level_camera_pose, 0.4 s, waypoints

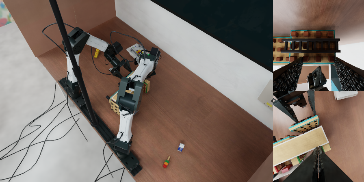R 39 900 759, -19 91 38, 90 0 44, 0. L -66 977 840, 66 51 -54, 64 -1 77, 77. Camera 1070, 0 81 59, 100 0 0
R510725440481591538590500544000 L483744460566551446564499577077

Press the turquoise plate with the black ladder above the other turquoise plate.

R510724440481591538589500545000 L483743459566550444565499576036
